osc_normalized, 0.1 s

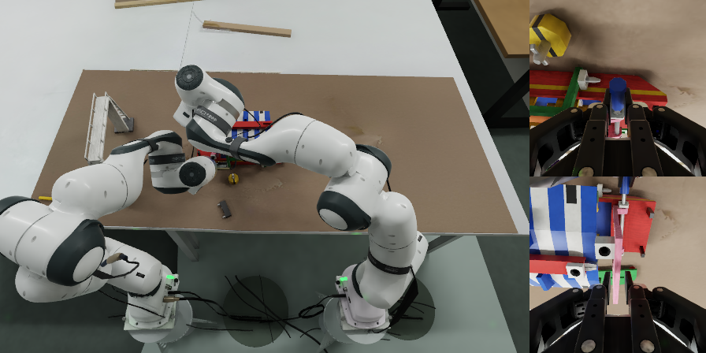R 487 173 229, 33 2 -94, -9 100 -1, 20. L 401 177 68, 55 -2 -84, -5 100 -5, 16. Camera -189 -7 1126, 46 -1 -89, 0 -100 2

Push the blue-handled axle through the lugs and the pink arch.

[0.000, 0.000, 0.000, 0.000, 0.000, 0.000, 0.56, 0.000, 0.000, 0.000, 0.000, 0.000, 0.000, 1.00]
